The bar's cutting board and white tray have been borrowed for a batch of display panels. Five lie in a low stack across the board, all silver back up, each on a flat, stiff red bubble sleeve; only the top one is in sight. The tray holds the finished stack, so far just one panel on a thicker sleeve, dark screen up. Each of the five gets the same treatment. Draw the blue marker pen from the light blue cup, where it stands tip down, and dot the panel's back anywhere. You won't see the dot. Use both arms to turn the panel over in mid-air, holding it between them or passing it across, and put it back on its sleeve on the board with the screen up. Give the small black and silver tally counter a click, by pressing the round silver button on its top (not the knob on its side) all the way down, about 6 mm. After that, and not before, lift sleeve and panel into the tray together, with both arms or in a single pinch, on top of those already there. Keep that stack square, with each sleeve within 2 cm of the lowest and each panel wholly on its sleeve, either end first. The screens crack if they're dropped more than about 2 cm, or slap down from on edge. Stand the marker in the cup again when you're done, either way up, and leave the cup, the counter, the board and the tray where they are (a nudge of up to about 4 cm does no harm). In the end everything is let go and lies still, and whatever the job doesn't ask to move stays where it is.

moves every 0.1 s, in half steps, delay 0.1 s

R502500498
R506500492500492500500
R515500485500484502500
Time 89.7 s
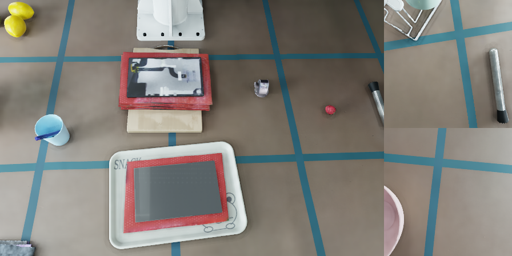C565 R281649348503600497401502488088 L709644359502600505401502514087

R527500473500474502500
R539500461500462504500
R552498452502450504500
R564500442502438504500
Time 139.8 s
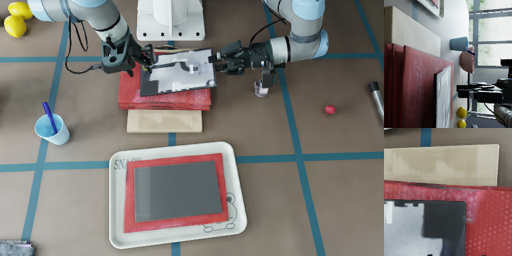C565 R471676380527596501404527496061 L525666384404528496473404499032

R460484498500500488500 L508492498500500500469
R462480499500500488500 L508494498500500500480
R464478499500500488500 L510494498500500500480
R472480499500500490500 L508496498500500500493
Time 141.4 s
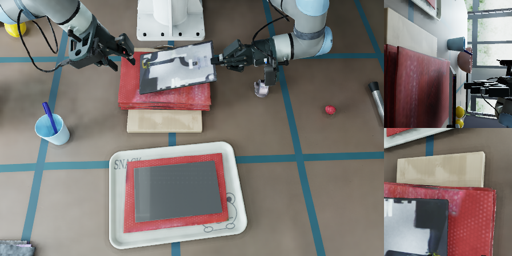C565 R461667380544590502410544496061 L526663383404527496473404499005

R498486500
R498486500500500496500
R498488500500500496500
R498488500
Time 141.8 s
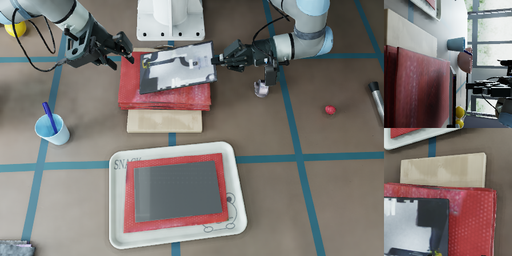C565 R461665380546589502411546497061 L526663383404527496473404499005

R498490502500500496500
R498490502
R498490502500500496500
R498490500
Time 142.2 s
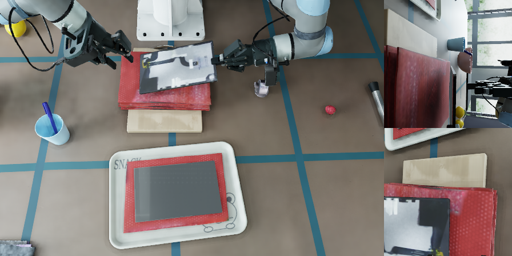C565 R461664380547588502412547497061 L526663383404527496473404499005

R498490500500500496500
R500490500
R500490500500500496500
R500490500
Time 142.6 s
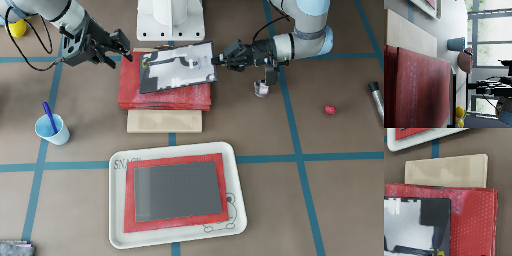C565 R460663380548587502413548497061 L526663383404527496473404499005

R500492502500500496500
R500494502
R500496502
hold
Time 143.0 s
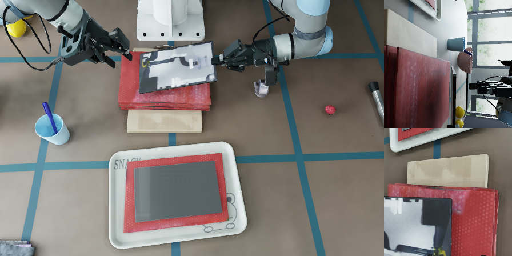C565 R460662380550587502413550497061 L526663383404527496473404499005

hold
hold
hold
R500488500500500492500 L498490500500500506496
R498478500501500484500 L498482500500500512496
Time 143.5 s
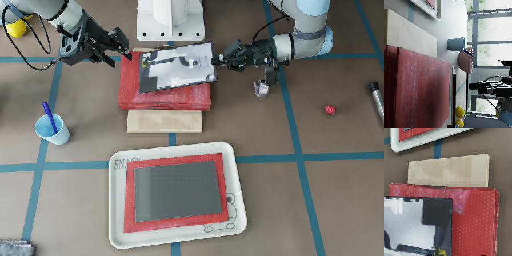C565 R460662380550586502414550497061 L526663383404527496473404499004

R498468500501500478500 L496472500499500518496
R498462498501500474500 L498468500499498520496
R498460498501500472500 L496466500499498522496
R498458498501500470500 L496464500499500524496
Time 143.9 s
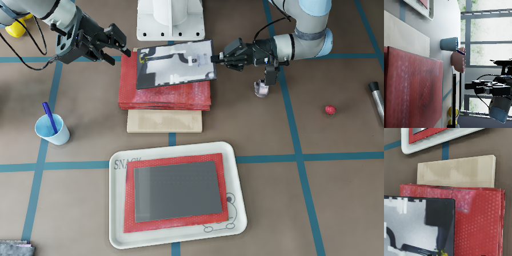C565 R461658380558581502419558497061 L526660383402520496480402499004

R496456500501500470500 L496464500499500524496
R496456500501500470500 L496464500499500524496
R496456500501500470500 L496464500499500524496
R496456500501500470500 L496462500499500526496
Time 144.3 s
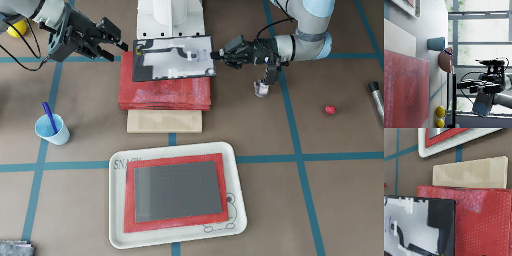C565 R460652380568573503427568497061 L525655383401510496490401499004

R496456500501500470500 L496462500499500526496
R496456500501500470500 L496462500499500526496
R496456500501500470500 L496462500499500524496
R496456500503500470500 L496464500499500524496
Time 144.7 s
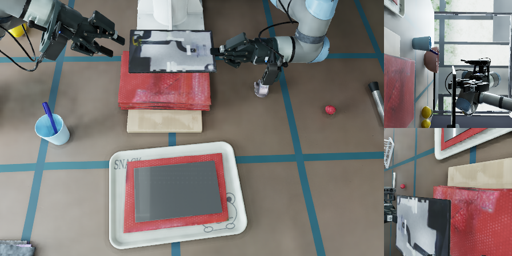C565 R460647380577564503436577497061 L524651383400499496501400500004

R496456498503500470500 L496464500499500524496
R498456498503500470500 L498464500499500524496
R498456498501500470500 L498464500499500524496
R498456500501500470500 L498464500499500524496
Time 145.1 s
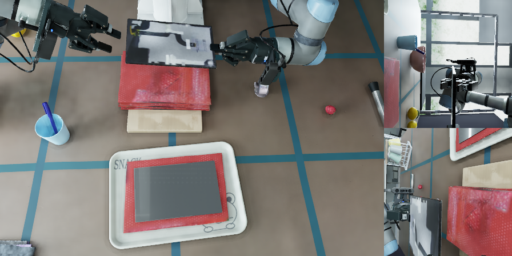C565 R460641380585553504447585498061 L524646383401489496511401500004

R498456500501500470500 L496462500499498526496
R498456498501500470500 L496462500499498526496
R498454498501500470500 L498472498499498520496
R498454498501500470500 L500482498500500512496
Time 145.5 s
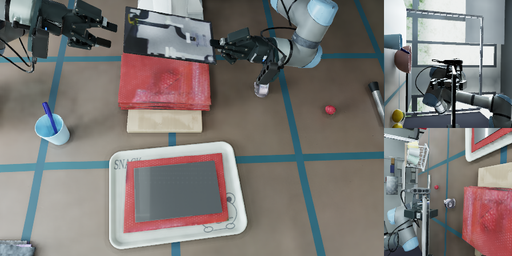C565 R459635380591542504458591499061 L523642383402479496521402501004

R502454498501500466500 L500490498500500506496
R506456498501500464500 L500494500
R516466499501500470500
R524476501501500480500
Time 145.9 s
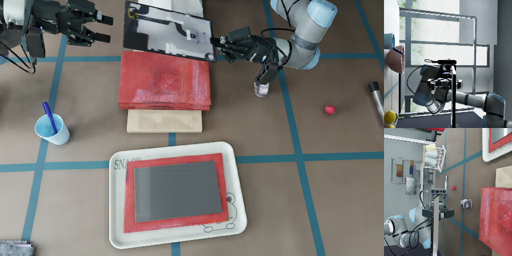C565 R460630380596529504471596499061 L523641383403476496524403501004

R526488503500500488500
R528496503
R528502501
R528506501
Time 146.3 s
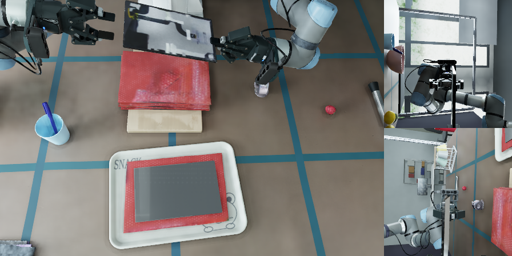C565 R463628380597524504476597499061 L523641383403476496524403501004

R522508501
R522508501
R520508501
R520508501
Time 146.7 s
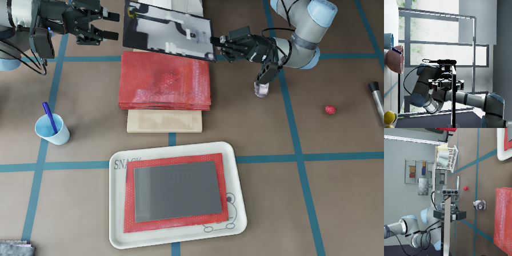C565 R465628380597524504476597499061 L523640383403476496524403501004

R520508501
R518508503
R518508503
R516508503
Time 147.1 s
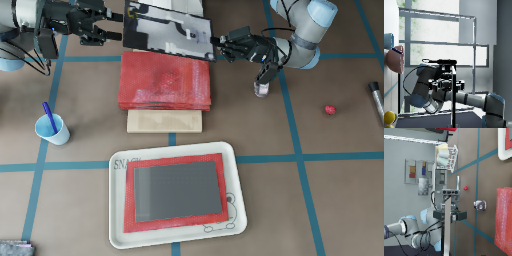C565 R467629380597524504476597499061 L523641383403476496524403501004

R516508501
R514508501
R512506500
R512506500
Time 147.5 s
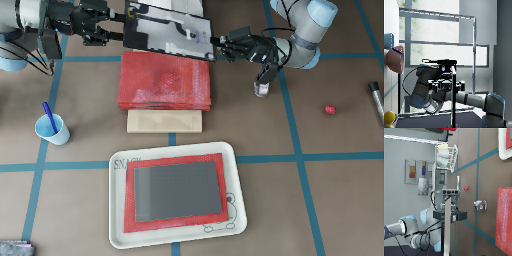C565 R469629380597524504476597499061 L523641383403476496524403501004

R510506500
R508504500500500500460
R506500500500500500460
R504498500500500500460
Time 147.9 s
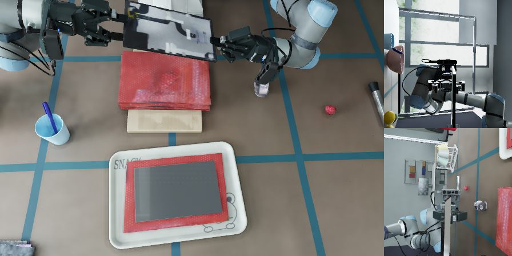C565 R470629380597524504476597499061 L523641383403476496524403501004

R502496502
R502498502500500500460
R502496502500500500468
R502496500502500502480
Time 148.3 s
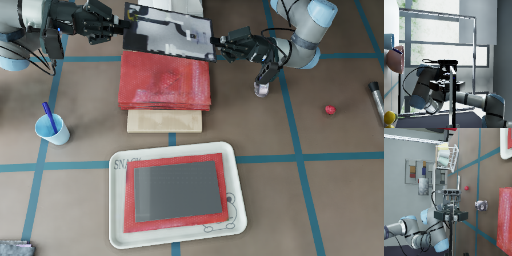C565 R470629380597523504477597499020 L523641383403476496524403501005

R502496500502500502480
R502496500502500502488
R500496500500500500493
R500498500500500500493
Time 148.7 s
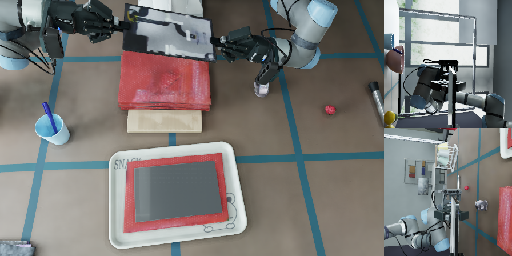C565 R470628381597524504476597499007 L523641383403476496524403501005

R500498498500500500493
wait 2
R500500498460490498493 L500500500462490499496
R500500498422480497493 L500500500422480497496
R500500500386472496493 L500500500386472496496
R500500500362466495493 L500500500362466495496
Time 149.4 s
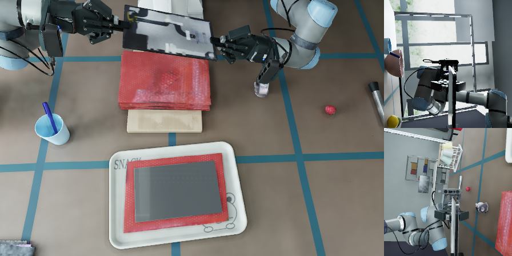C565 R470628380597524504477595480007 L523640383403476496523405521005

R500502500350462494493 L500502500350462494496
R500502500344462494493 L500502500344462494496
R500502500340460494493 L500502500342460494495
R500502500340460492493 L500502500340460492496
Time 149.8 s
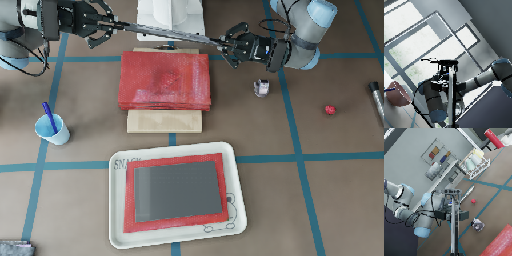C565 R470627381597524504487565425007 L523640383403476496513436576005

R500502500338460492493 L500502500340460492496
R500502500338460492493 L500502500340460492496
R500502498338460492493 L500504500340460492495
R502502498338460494493 L500504500340460492495
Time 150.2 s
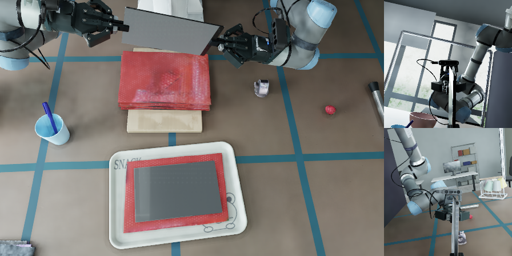C565 R470628381597524505504503400007 L523640383403476496497497600005

R502502498338460494493 L500504500338460492496
R502502498340460494493 L500504500338460494496
R502502498340460494493 L500504500338460494496
R502500498340460494493 L500502500340460494496
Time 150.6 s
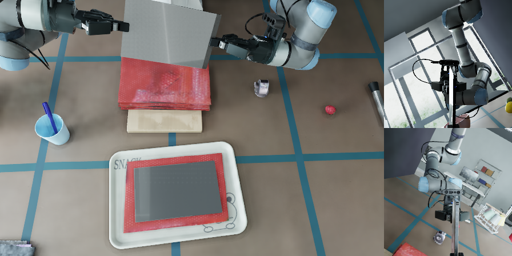C565 R470628381597524505519440422007 L523641383403476496482561578005

R500502498338460492493 L500502500340460494496
R500502498338460492493 L500502500340460492496
R500502498378470493493 L500502500378468493496
R502500498416480497493 L500502500416478497496
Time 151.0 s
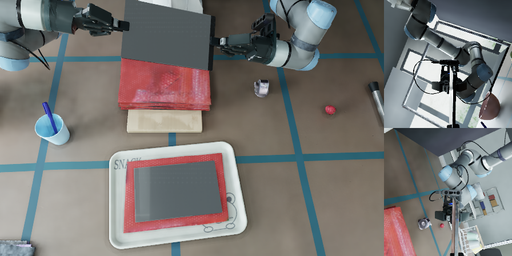C565 R470628381597524504525405480007 L523641383403476496476595520005

R502500500452488498493 L500502498452488498496
R502500500476494499493 L502502500476494499496
R502500500488498500493 L502502500490496500496
hold
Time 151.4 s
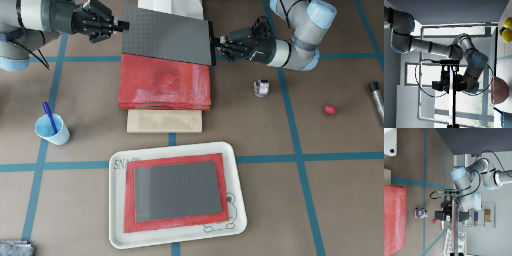C565 R470628381597524504524403500007 L523641383403476496476597500005

hold
hold
hold
hold
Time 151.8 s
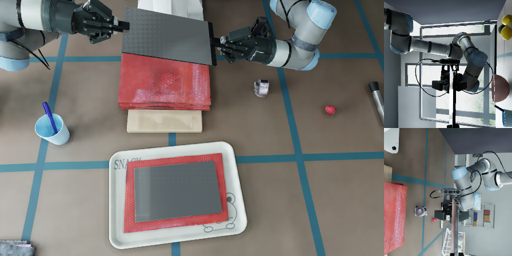C565 R470628380597524504524403502007 L523641383403476495476597498005

hold
hold
hold
hold
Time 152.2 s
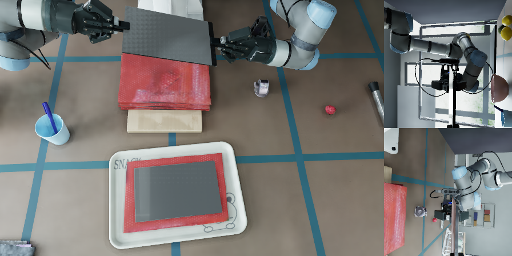C565 R470628381597524504524403501007 L523641383403476495476597499005

hold
R500500500500500500533
R500502500500500500533
R500504500500500500533
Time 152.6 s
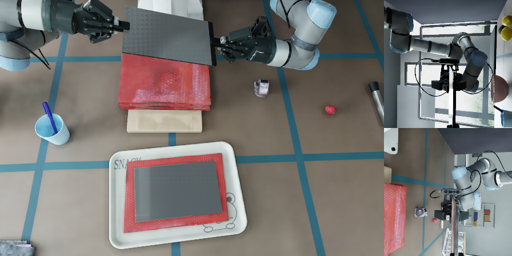C565 R470628381597524504524403501007 L523641383403476495476597499005

R500506500500500500533
R490504500500500500523
R482500497500500500507
R474496497
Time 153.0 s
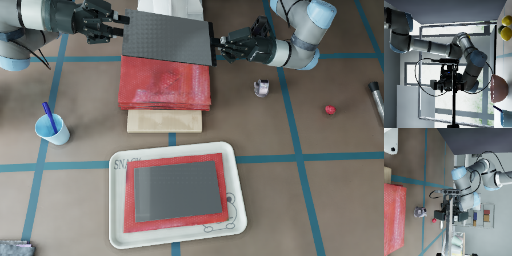C565 R470628381597524504524403501040 L523641383403476495476597499004

R468494497
R464490495
R464490495
R464488495 L494508498500502490496
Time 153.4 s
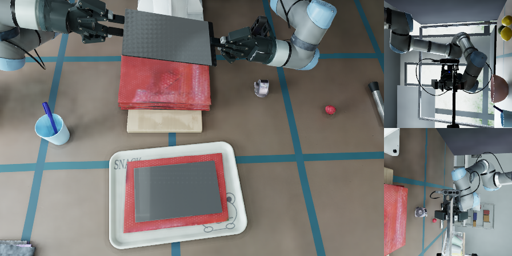C565 R466627381597524504524403501040 L523641383403476495476597499004

R464488495 L488520498501502480496
R472492497540510504500 L482530497499504470496
R480494497578520505500 L478534497499504464496
R488498498614528506500 L478538497500504460496
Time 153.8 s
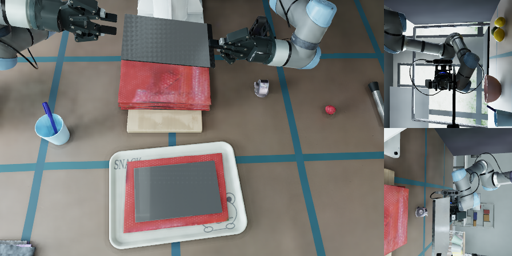C565 R462626381597524504524403493040 L522644383401485496485599499004

R494498498638534507500 L478540497502504458496
R496500496650538508500 L478542499502504456496
R498500496656540508500 L478542499502504456496
R498500496658540508500 L478542499502504456496
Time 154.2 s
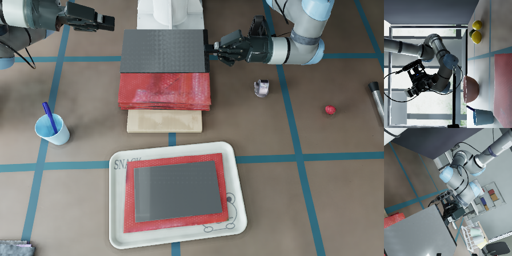C565 R461626381597524505522425438040 L519649383400502498502600500004

R498502496660540508500 L478540499502504458496
R498502496660540508500 L478540499502504458496
R498502496660540508500 L478540499500506458496
R498502496660542508500 L484536499501504466496
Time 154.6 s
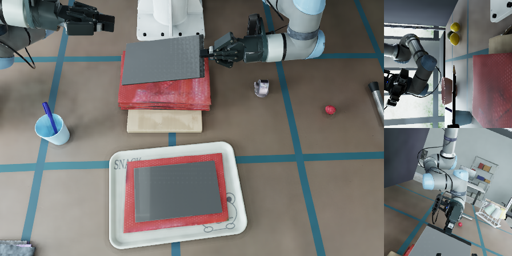C565 R461625381597524505510481402040 L516654383402520500520598500004

R498502496662542508500 L488534500501504476496
R500502496662542508500 L494530500501502486496
R500502496662542508500 L496530500500500492496
R500502498662540508500 L498530500
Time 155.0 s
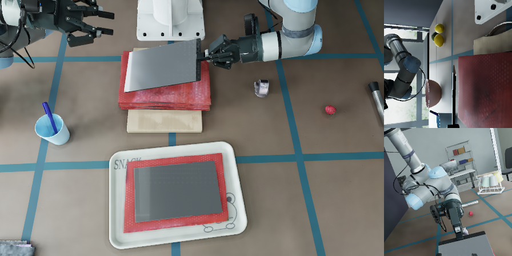C565 R461625380597524505493547412040 L515658382404529501529596500004

R500502498660540508500 L498530500
R500502500660540508500 L498530502
R500502498660540508500 L498528502
R496514500622534515526 L498524502500500500540
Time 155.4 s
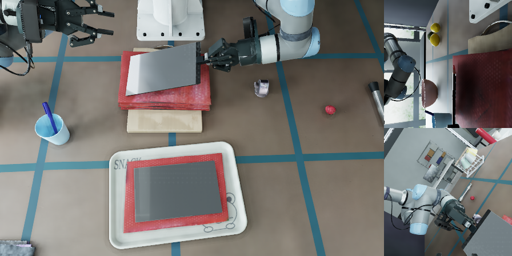C565 R461625380597524505480590462040 L515662382405530501530595500004

R494526500583526523526 L496518502500500500540
R490536502547518532526 L496516502500500500540
R488542502523510537526 L496512502500500500540
R486544501508508540514 L494512502500500502540
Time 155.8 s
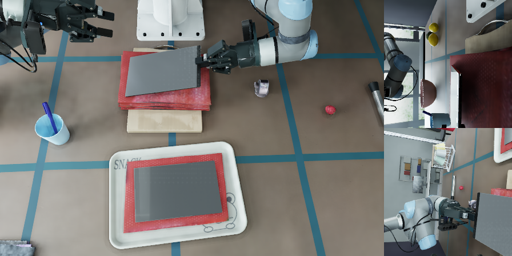C565 R461628381595532504468595497066 L515664382405530501530595500032

R484546501502504540500 L494510502500500506528
R484546501500504540500 L494520502500500492516
R482548501500502540500 L492528502501500478516
R482548501500502542500 L494538502502500460500
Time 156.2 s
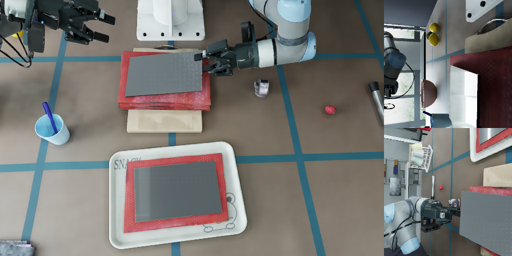C565 R459634381588547503453588499066 L514665382405531501531595499060

R482548503498502542500 L492544504500500446500
R484548503498502542500 L494548504500500438500
R484548505498502542500 L494548502500500434500
R484548503498502542500 L496548502501500432500
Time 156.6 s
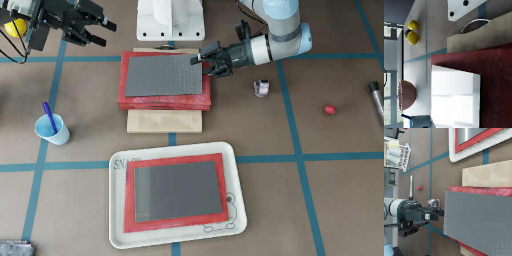C565 R457639381579561502439579499066 L513671382414551501551586499060

R482548503500502542500 L498546504501500430500
R482548503500502542500 L498536506500500446500
R482548505500504542500 L500524506501502464500
R484548505498502542500 L504514504501500478500
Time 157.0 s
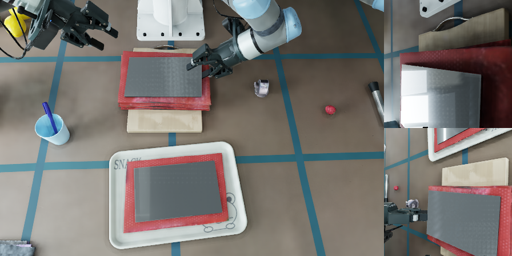C565 R455645382567574501426567500066 L513676382430571501571570499060

R486548505498502542500 L508508504500500490500
R488548504498502542500 L512504502
R488548504498502542500 L514504503
R492548504499502538500 L516502503
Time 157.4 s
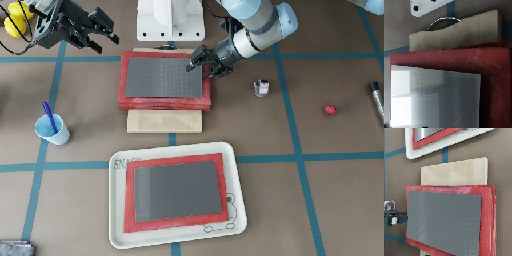C565 R454650382553585500415553501066 L514677382433574501574567499060

R494548502499502534500 L518502503
R498548502501500526500 L518500501
R500548502501500522500 L518500501
R504546502501500518500 L518490501
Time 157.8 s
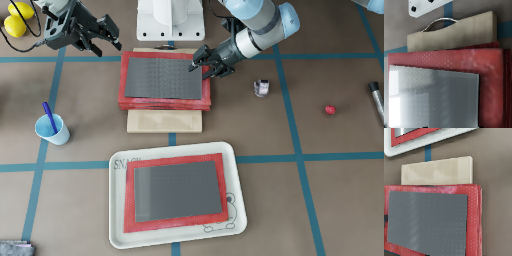C565 R453656383542591500409542501066 L515677382433574501574567499060

R506548500499500516500 L516482501
R506536500500500512500 L514482501
R506534500500500510500 L514480501500500490500
R508532500500500508500 L516480501501500480500
